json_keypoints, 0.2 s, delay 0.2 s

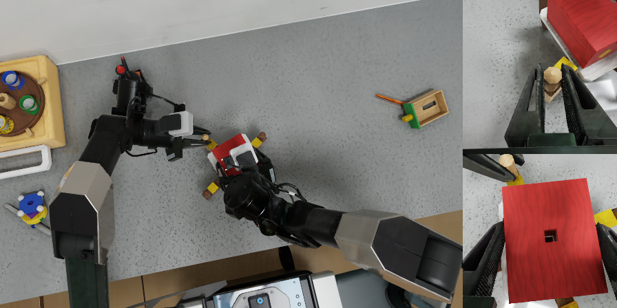R 345 -16 114, 76 18 -63, 22 -98 -1, 76. L 412 45 100, -13 -85 -50, -99 15 0, 14. Camera 199 27 902, 20 -4 -98, -20 -98 0
{"right": {"points": [254.4, -37.5, 189.4, 335.0, 30.3, 114.6, 355.9, -63.0, 113.7]}, "left": {"points": [427.6, 147.3, 160.2, 395.2, 47.4, 99.6, 428.8, 42.3, 99.6]}}

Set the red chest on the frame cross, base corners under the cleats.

{"right": {"points": [249.8, 4.7, 184.7, 347.7, 36.9, 108.0, 335.0, -54.1, 108.6]}, "left": {"points": [427.3, 147.3, 159.7, 401.8, 46.5, 98.8, 421.6, 43.5, 98.8]}}
